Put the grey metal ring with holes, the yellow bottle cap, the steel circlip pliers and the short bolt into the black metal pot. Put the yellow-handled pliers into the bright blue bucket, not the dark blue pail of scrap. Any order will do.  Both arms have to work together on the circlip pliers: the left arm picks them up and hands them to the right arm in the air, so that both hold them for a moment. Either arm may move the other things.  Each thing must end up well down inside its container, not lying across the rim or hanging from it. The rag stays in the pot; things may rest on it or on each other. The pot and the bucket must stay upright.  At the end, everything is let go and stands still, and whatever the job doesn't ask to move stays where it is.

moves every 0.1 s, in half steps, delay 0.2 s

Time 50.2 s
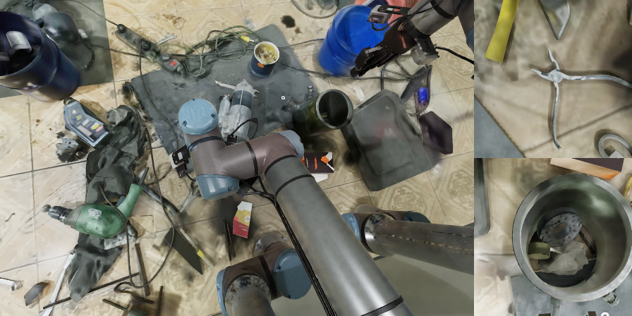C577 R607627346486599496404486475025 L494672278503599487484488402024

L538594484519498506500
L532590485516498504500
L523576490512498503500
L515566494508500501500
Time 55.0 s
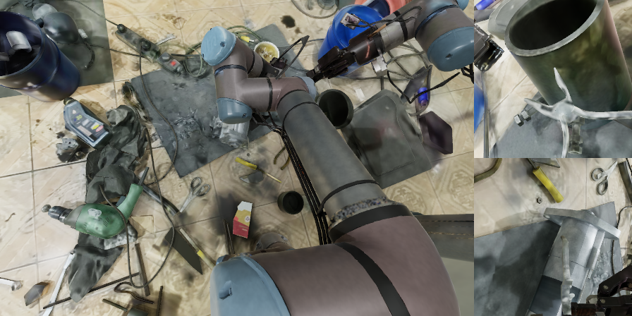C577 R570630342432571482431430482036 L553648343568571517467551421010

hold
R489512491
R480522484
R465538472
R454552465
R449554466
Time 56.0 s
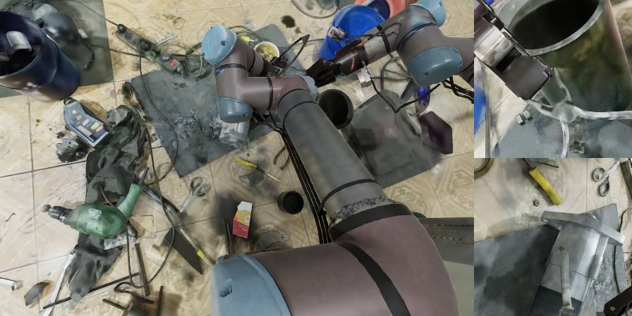C577 R564637337432571482431430482036 L553647344568571518467551421010

R481522494
R489514495
R494508497
R498504498
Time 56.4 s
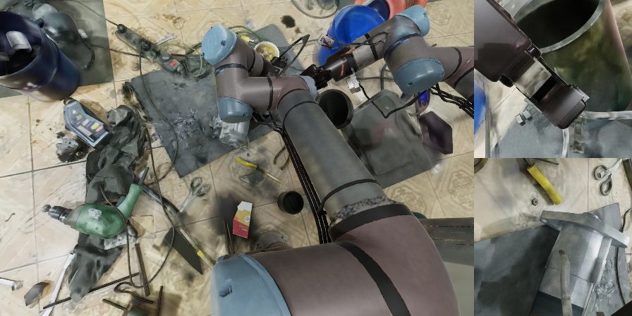C577 R560642336432571482431430482036 L553647344568571518467551421010

hold
hold
R500502500498500502464
R498504500498500502464
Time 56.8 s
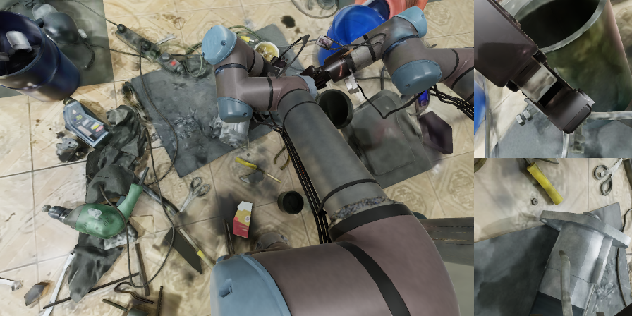C577 R559642336432571482431430482036 L553647344568571518467551421010

R498504500498500502464
hold
R500502500500500500476
R500500500500500500487
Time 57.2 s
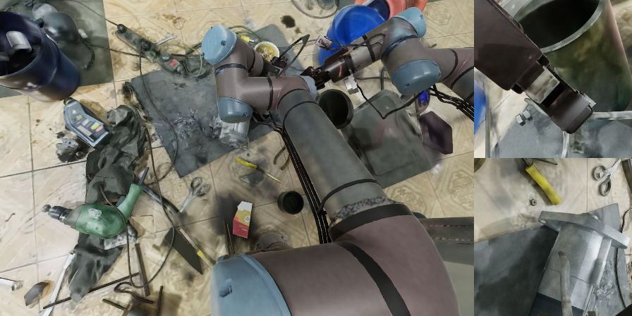C577 R559642335432570481432429483019 L553647344568571518467551421010

R500500500500500500487
R500500500500500500487 L500498500500500498518
L498498500500500498518
L498498500500500498518
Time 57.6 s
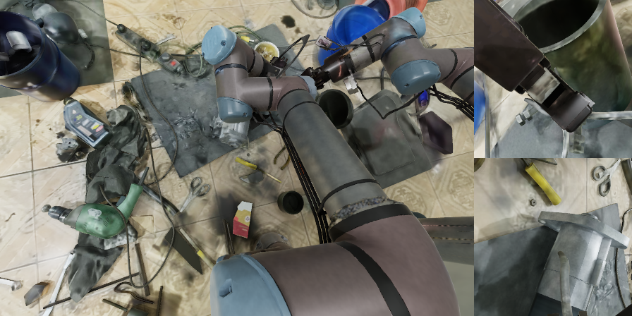C577 R559642335432570481432429483014 L553647344568571518467551421010

L498498500500500500518
L488488497500500500516
L479480494
R510492499501506494490 L459458489
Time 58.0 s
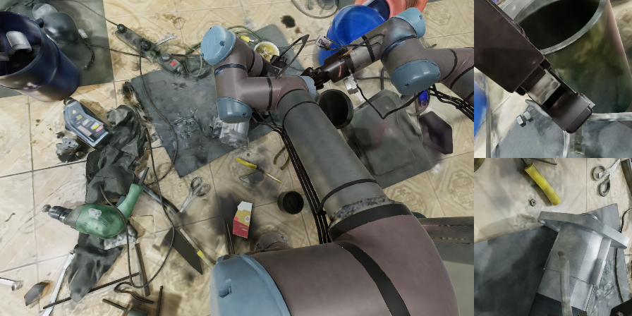C577 R559643335431570481432429483014 L553647343568571517467551421027

R520486498499510488490 L443438488
R536474498496520477490 L446442476505508507500
R549464495495528471490 L455450467511518513500
R563456495494536463490 L477474455520534522500
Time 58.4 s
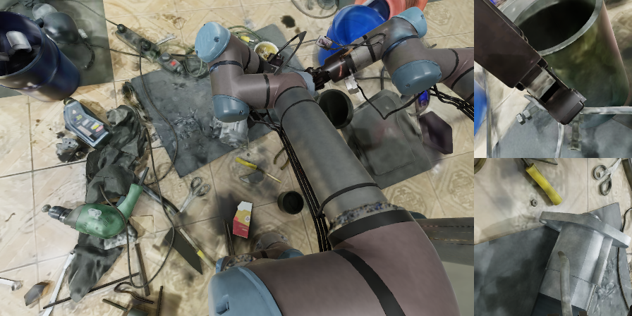C577 R560642335433572482430430484014 L549644342568571517467551421027

R573448494493544457490 L494494445527548531500
R583444491493550453490 L517518435532560538500
R592442490492554449490 L536538428537570544500
R598444487492558447490 L553558421539580549500
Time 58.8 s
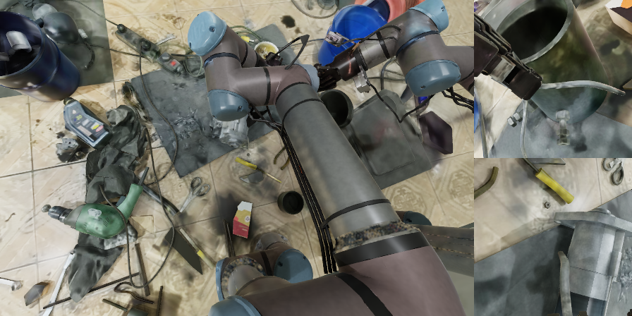C577 R567638335442580488419441497014 L546640337564575514454553429027

R602446485490560447490 L563570418541586551500
R604452485490562447490 L573582418542590553500
R606458484490562447490 L579590418542594553500
R604470483490562449490 L585594421540594553500
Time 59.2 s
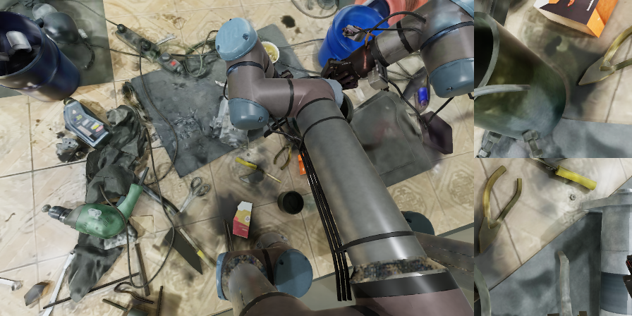C577 R578631333459591496410460519014 L552646328552585508425550457027

R602478483487562450490 L589596423540594553500
R598492483487560454490 L588596429538592553500
R595502482487558456490 L588594433536590552500
R587514481486552462490 L583588443533584548500
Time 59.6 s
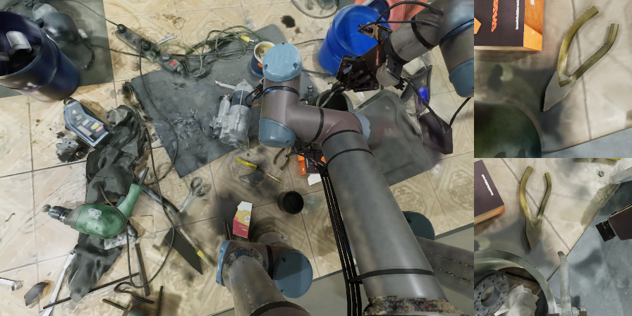C577 R590628331479598500412481543014 L562657319535593506407536498027

R578522482486548466490 L578582450529578545500
R556518488489536475490 L558558466523556533500
R537514492492524483490 L539538478516536522500
R523508496495514489490 L521520488509520513500
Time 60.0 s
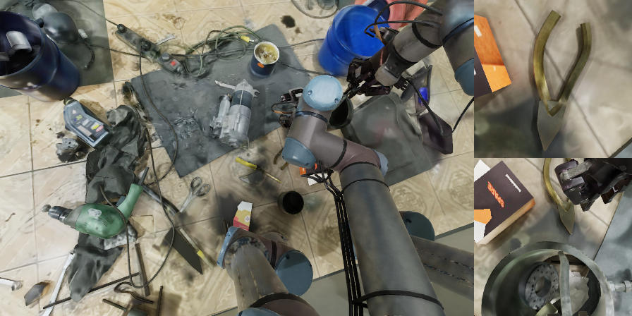C577 R601629329495600497422498563014 L572668311519598510407514535027

R510504497498506496490 L511508495505510507500
R506500499 L504504498502504502500
hold
hold
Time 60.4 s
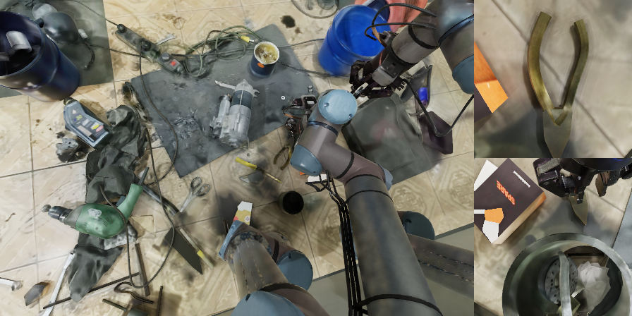C577 R604631329500600494427504568014 L576672309513598513411506546027

hold
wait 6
R498522502502500500490 L500518496500500502519
R496542504506500503490 L501536494498500502519
R493570505510500505490 L501564488498498504519
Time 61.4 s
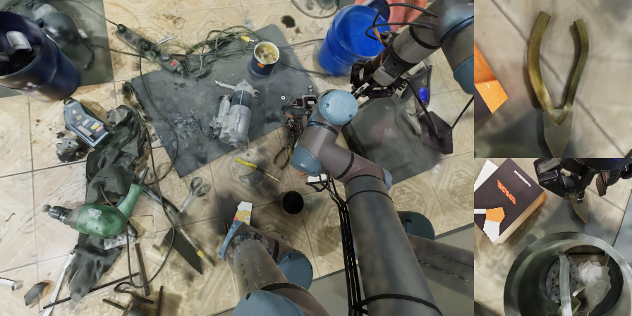C577 R605630329500600494427504569014 L576672309513598513412506546027

R491590507513500507490 L502588484496496504519
R491604509517500510490 L502596484496496504512
R491612509517500512490 L504598486496496502500
R491616509519500512490 L503584490
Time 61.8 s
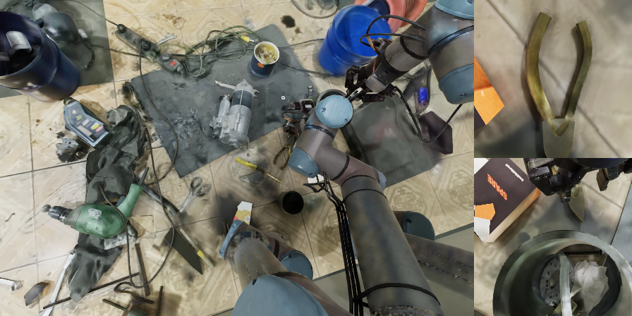C577 R604638329498600498427500569014 L576678308512599512411505546047

R491618507519500512490 L505572494
R491614507517500510490 L504560498
R491612507517500510490 L506550501
R493598505515500510490 L504536500
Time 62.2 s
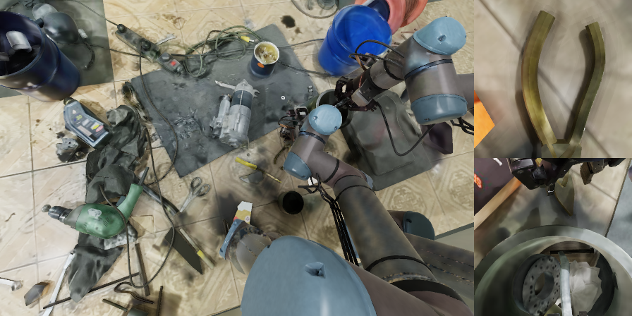C577 R603651330493600505427492568014 L576689307511599511411505544046

R493584505513500507490 L504522500
R496570504509500507490 L502512500
R496560504508500505490 L502506500
R498542504506500505490
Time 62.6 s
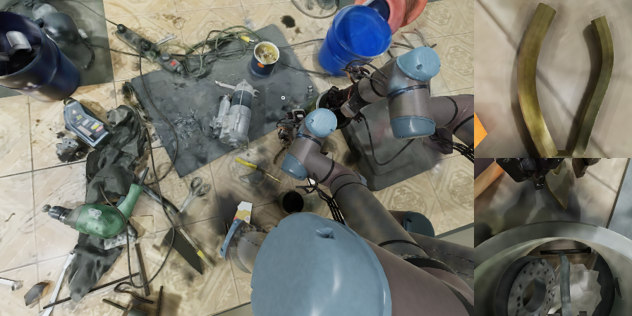C577 R602663331490599512428484568014 L577694307511599511410505544046

R498528502
R498516502
R498508502
R500504500
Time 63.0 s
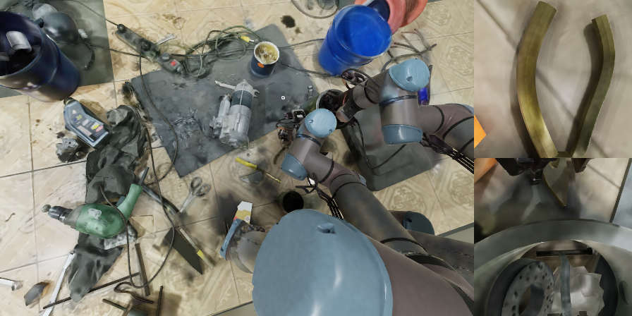C577 R602669331488598514428481567014 L577694307511599511410505544046

R500502500
hold
hold
R500500500500500500514 L500502500500500500460
R500500500500500500509 L500502500500500500460
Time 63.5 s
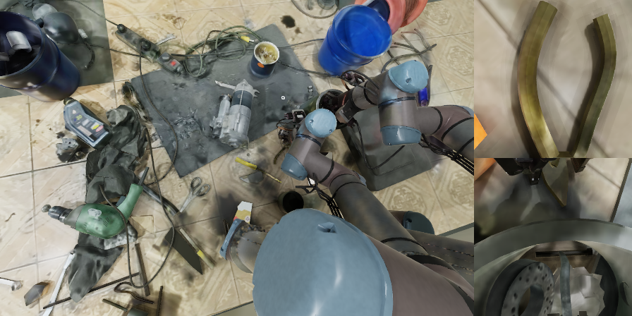C577 R602669331487598515428481567014 L577694307511599511411505544046

R500500500500500500509 L500502500500500500460
R500500500500500500509
R500500500500500500507 L500502500500500500461
L500500500500500502470
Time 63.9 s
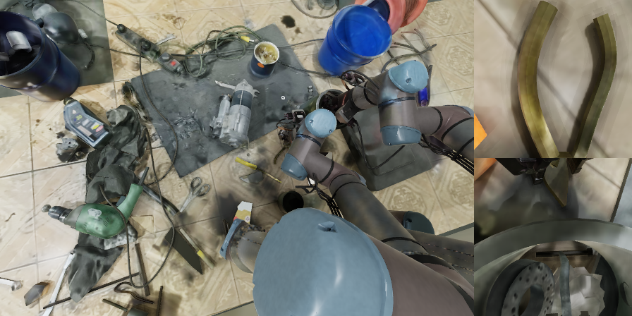C577 R602669331487598515428481567020 L577694307511599511411505544034

L500500500500500502470
L500500498500500502470
hold
hold
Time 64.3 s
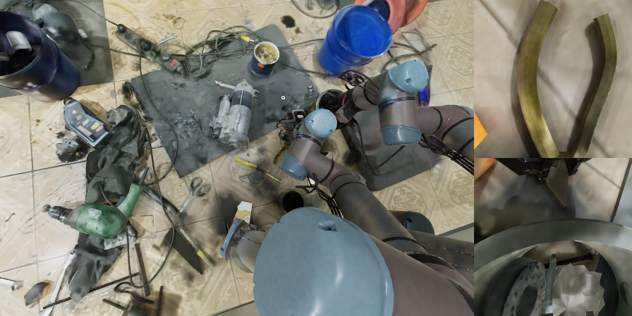C577 R602669331487598515428481567023 L577694307511599511411505544030

R502486498496500498500 L498488498
R504472496494500495500 L496474498
R509442491487500489500 L492448495
R512414485482500484500 L490424495
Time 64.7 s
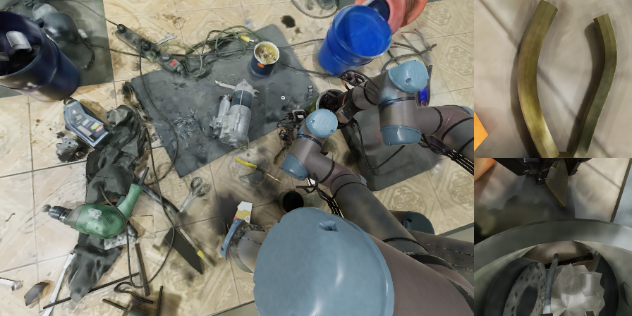C577 R602669331488598514428481567023 L577694307511599511410505544030

R514392479476500479500 L476398515507504495490
R517376476472500477500 L460380534509506491490
R529374477472500481500 L450366569515512490490
R541376478471500487500 L443358600519516488490
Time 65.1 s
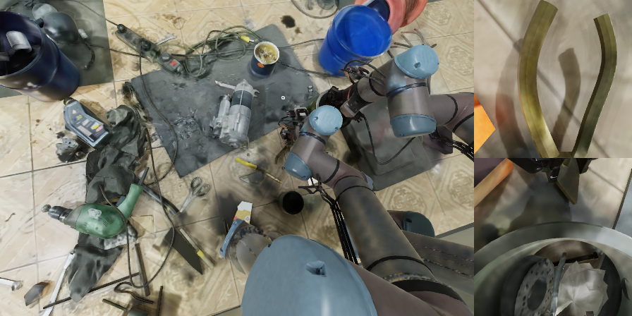C577 R603661330493599508428490568023 L576687307511599511411505545030

R558386482474502495500 L451356633521520490490
R574396486476504501500 L459356656523524492490
R590408490477506510500 L484364677521524496490
R599418493478506516500 L507374692520524498490
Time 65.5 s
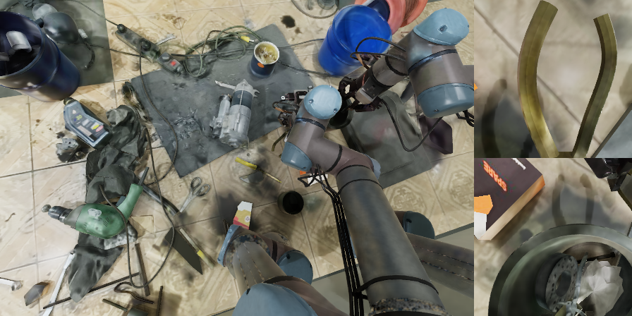C577 R608646327499600496427502569023 L570671317516597517414506550030

R611428496481508522500 L540388700518524502490
R619436499483508528500 L566400702516524504490
R627444502486510533500 L595414698515522508490
R632448505488510537500 L616426692513522507490
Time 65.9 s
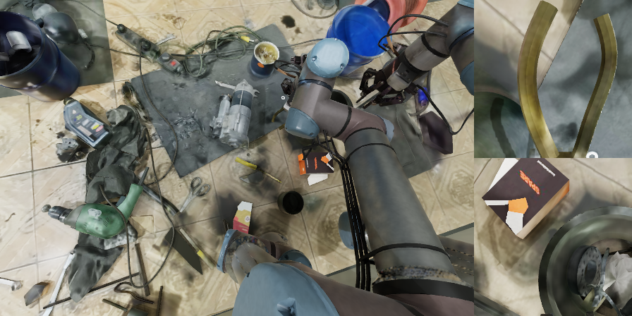C577 R619636327494599487429505570023 L571656339519595523419502559030

R636456505490512539500 L637436684513522509490
R640460505491512541500 L652444676513522509490
R642466508493512542500 L664450669511520509490
R642470508495514544500 L671456664511520509490
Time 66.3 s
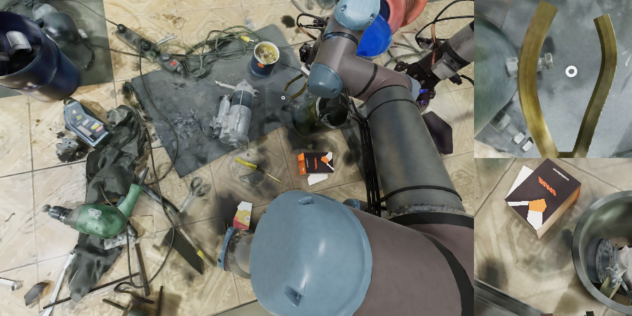C577 R635630327479596482432499573023 L583647363519595527425496566030

R642474508497514544500 L678460660511518509490
R640478507499514544500 L680464657511518507490
R636482507501514544500 L682466655513518506490
R632484507501514544500 L684470653515518506490
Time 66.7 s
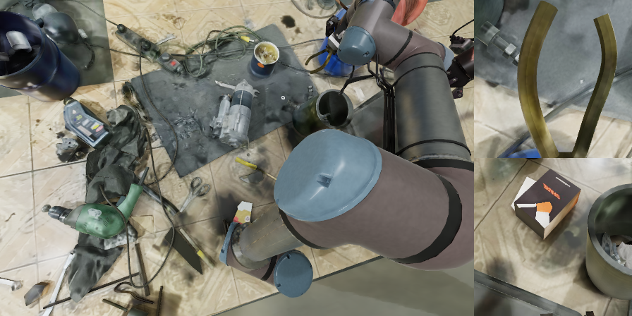C577 R650627328464591481436491576023 L601642380518594529431491572030

R624486508501514542500 L687472649518516502490
R618488507504514541500 L687476647520514500490
R606490506504512537500 L682482639520512498490
R596492505504512533500 L677486632523512496490
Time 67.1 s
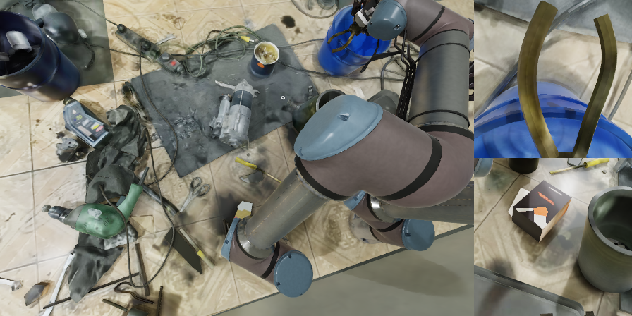C577 R667624329445582484444478580023 L626638401518592534437485576030

R570494504503508525500 L632490597516508498490
R546496503502506516500 L588494564512506497490
R526498501501502508500 L548496536506504499490
R514500502 L522498517
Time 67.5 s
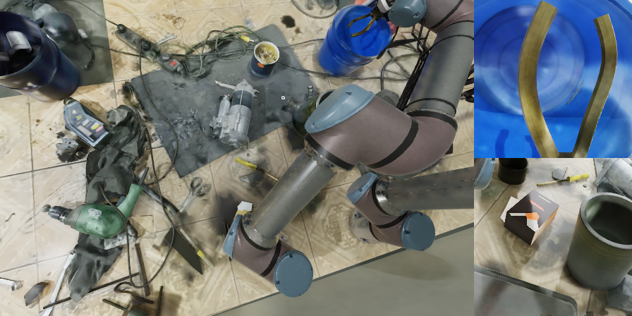C577 R679623329433573488452470582023 L646636417521589540440479578030

R506500501 L509498509
L504498504
hold
hold
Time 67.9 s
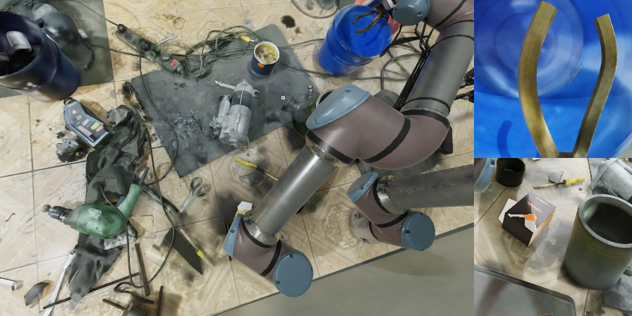C577 R681623329431572489453468582023 L650636420522588542441478578030

hold
hold
L500522500498500502490
L500544500496500502490
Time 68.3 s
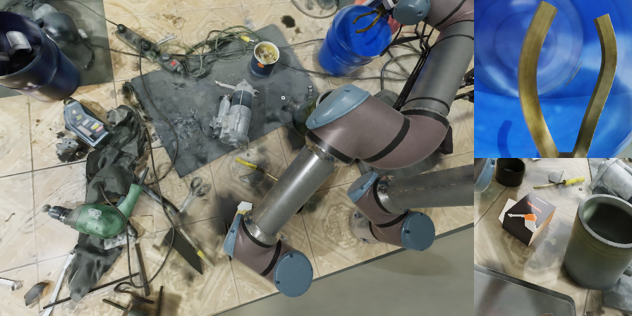C577 R681623329431572489453468582023 L651636420522588542441478578030

L500584502492500503490
L500618502487500505490
L500644504485500506490
L498658504483498508490
L498666504483498508490
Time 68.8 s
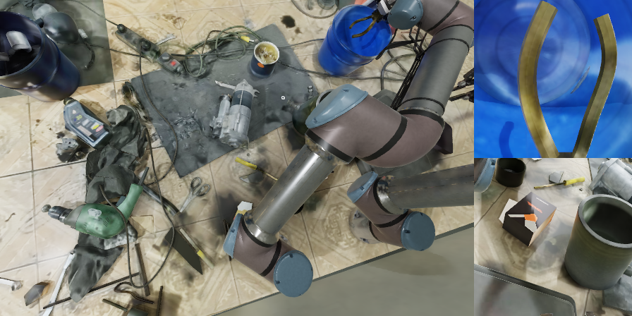C577 R681623329431572488453468582023 L651644420521590539442479579030

L498670504483498508490
L498666504483500508490
L498662504483500506490
L498638504485500506490
